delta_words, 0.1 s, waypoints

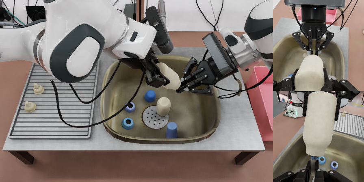R 135 580 405, -79 60 -16, -29 -13 95, 12. L 73 497 393, 58 81 12, 20 0 -98, 51. Camera 873, 0 83 56, 100 0 0

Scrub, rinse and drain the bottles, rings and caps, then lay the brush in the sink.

R right 20 down 24 away 1 cw 1 tipright 2 close 12 L right 0 tipaway 0 close 39
